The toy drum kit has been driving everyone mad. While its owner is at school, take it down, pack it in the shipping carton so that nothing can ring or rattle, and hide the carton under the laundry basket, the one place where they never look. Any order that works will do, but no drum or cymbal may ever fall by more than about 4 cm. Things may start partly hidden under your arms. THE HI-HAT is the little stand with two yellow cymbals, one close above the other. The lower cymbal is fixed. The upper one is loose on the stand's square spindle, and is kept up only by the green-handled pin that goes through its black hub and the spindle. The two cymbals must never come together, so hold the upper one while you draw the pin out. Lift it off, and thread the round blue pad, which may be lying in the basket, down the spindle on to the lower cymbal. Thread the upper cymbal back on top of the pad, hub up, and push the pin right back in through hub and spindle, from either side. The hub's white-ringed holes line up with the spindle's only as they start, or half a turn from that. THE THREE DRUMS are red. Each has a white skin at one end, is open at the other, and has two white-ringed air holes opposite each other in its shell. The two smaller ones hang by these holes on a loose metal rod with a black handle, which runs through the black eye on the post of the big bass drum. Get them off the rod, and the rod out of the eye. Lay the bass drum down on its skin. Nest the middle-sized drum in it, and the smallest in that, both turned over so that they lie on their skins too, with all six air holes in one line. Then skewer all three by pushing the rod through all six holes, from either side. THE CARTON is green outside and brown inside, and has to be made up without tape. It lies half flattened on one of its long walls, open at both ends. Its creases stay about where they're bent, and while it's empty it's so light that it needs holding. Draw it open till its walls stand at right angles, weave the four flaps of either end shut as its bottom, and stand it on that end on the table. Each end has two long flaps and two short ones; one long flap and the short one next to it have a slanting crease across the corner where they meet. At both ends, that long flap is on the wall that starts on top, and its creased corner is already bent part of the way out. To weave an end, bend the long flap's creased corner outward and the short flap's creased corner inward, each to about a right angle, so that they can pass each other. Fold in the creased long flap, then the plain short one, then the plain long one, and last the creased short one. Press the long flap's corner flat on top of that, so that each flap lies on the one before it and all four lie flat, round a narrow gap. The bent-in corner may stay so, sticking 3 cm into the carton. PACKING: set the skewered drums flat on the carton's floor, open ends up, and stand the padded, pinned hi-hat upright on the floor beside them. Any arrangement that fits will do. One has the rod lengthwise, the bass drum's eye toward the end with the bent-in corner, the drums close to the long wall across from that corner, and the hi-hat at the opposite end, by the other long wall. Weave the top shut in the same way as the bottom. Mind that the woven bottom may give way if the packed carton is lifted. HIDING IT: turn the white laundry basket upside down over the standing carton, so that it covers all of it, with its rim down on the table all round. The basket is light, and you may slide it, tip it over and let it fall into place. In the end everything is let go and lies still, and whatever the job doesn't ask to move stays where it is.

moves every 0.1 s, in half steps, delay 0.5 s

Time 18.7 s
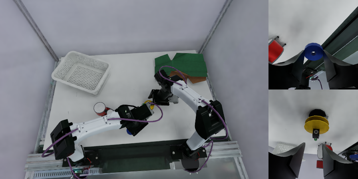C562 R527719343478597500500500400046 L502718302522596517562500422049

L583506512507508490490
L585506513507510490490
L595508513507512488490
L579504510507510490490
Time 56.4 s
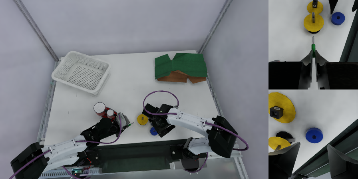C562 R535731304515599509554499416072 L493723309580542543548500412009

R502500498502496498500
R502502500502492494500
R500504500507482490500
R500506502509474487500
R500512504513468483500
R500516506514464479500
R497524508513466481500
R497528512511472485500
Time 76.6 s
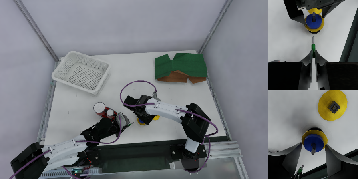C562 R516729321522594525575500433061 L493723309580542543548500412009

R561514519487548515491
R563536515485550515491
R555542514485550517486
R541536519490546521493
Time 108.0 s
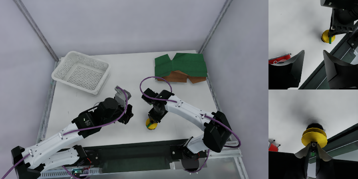C562 R531720313506600503573498431017 L495688317562556556576478439051

R558504508508460501490 L458520505477466506500
R564502507508456503490 L453520506475462506506
R568502505508452503490 L449524506473458508506
R556504506506460502490 L456522505477466508505
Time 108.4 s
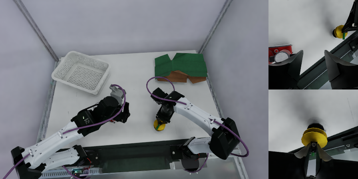C562 R541720312505600504585498447017 L490691318551564558585473455058

R564504505506456500490 L452522504477462508507
R568502505506448500490 L446524502473458508507
R556506504506458500490 L452520500477466506505
R566506503506456500490 L450520502475462508507
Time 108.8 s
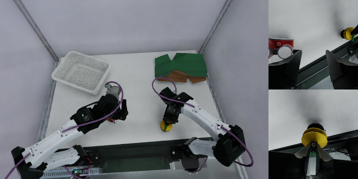C562 R551720311503600506593499464017 L485691320542569559591469471066

R568504501506450500490 L446522500473458508506
R568512501504450500490 L440522501469452508510
R564518503504456498490 L436524503467448508506
R538526505504464498490 L432526499467446510509
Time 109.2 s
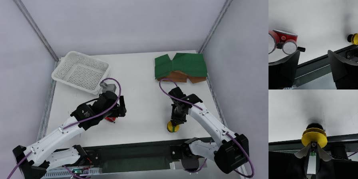C562 R561720310501600506598500481017 L481692322532575558594468490074

R519532510504474500490 L434526497465448509505
R507528517506484502490 L432524495465448509505
R504522522510492503490 L432524493463448509500
R502514526510498501490 L433522489463448509500
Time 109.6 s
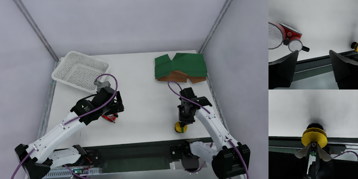C562 R572721309500600508600501499017 L476693325521580555594467511083

R502510524510500501490 L437522485461448507500
R502506522508500501490 L437522483461448507500
R502506520508500501490 L439522479460448505500
R502506520508500501490 L442522477460450505500
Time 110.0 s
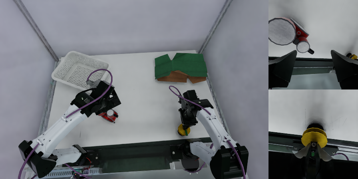C562 R575725306499600505599501512017 L469694328508587548588471538090

R503506518508502501490 L448520474461456505500
R501506518508502501490 L458518471466464503500
R501506518506502500490 L464514467468470504500
R500504520508502501490 L469512465470474504500
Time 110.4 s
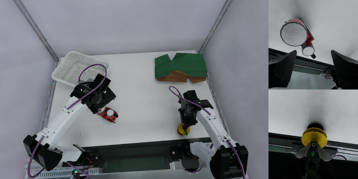C562 R575726307498600506599501513017 L462695331496592538575477562091

R500504520508502501490 L468510467472476504500
R500504520508502501490 L468512467472476504500
R500504520508502501490 L470512468472478504500
R503504518508502501490 L472512468474478502500
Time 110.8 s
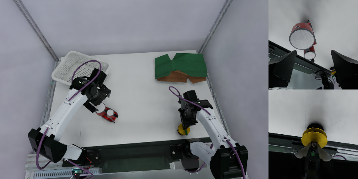C562 R575726307498600506599501513017 L456697333490596526560485579091

R503504516506502500490 L479510466476484502500
R501502512 L483508465480490502500
R501502508 L487506465482494503500
R502502506 L489506465482496503500
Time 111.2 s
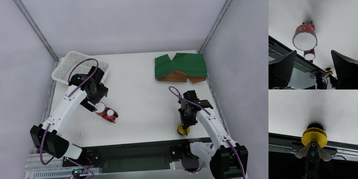C562 R575726307498600506599501513017 L453697334488597518550490586091

R502502506 L489506465484496503500
R502502506 L488506467484498503500
R502502506 L488506467484498505500
R502502506 L486506467484498505500
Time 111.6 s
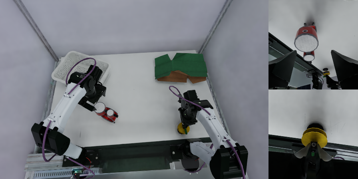C562 R575726308498600508599501513017 L451698334487598514545493589091

R502502506 L486506467484498505500
R502502504 L486508467484498505500
L488508467484498505500
L486508467484498505500
L486508467484498505500
L486508467484498505500
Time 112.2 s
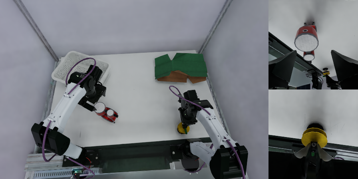C562 R575726309498600509599501513017 L451698334487598514544493589091

L488508467484498505500
L486508467484498505500
L488508469484498503500
L490506471486498503500
L490506473486498503500
L490506475488498503500
L492506475488498503500
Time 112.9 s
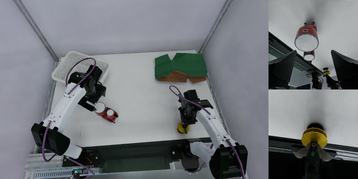C562 R575726309498600509599501513017 L451698334487598513544494590091

L492506475488498503500
L492506475488498503500
L492506475488498503500
L492506475488498503500
R500500500500500500514 L492506475488498503500
R500500500500500500510 L492506475488500503500
R500500500500500500509 L492506477488500503500
L493506483492500501500
L495506488494500502500
L497504490
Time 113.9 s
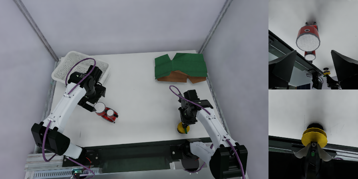C562 R575726309498600509599501513017 L451698333487598512544495590091

R500500500500500500510 L497504490
R500500500500500500510 L497504490
R500500500500500500508 L497504490
L497504492
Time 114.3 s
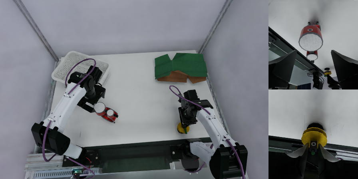C562 R575726309498600509599501513027 L450698331486599510543498590091

L497504492
L496504494
R500496500 L498504494
R500494500 L498504494
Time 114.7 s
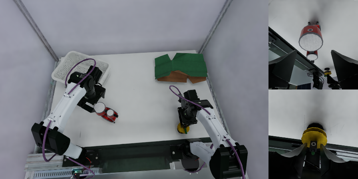C562 R575726309498600509599501513036 L450698331486599509543498590091

R498474504502502500500 L498504496
R495454508502502502500 L498504496
R482442527509506509500 L498504496
R468438546517508515500 L498504496
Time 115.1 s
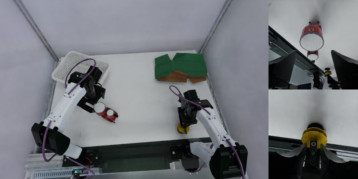C562 R575726309498600509599501513036 L450698331485599509543498590091

R453460561522512524500 L498504496
R444480570524514530500 L498504496
R446492570524514528500 L498504496
R439490584530514532500 L498504496
R435486591533514535500 L498504496
R438488581530512532500 L498504496
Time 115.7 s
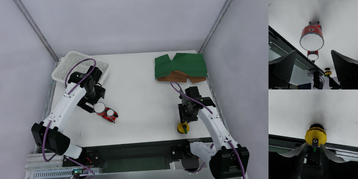C562 R573720313495599514599504512036 L450698331485599509543499590091

R433486583529510536505 L498504498
R429484583531508538505 L498504498
R438482573527506536500
R432474575529506538500 L498512500
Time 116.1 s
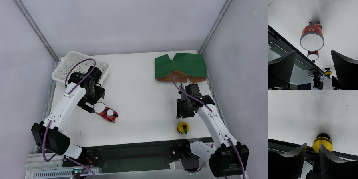C562 R568719322484596524599514506036 L450698331485599508543499590091

R428466579531504542500 L496520502
R437468567527502538500 L498520502
R431460569529500542510 L499526508
R425452568531498544510 L501534512508500499500
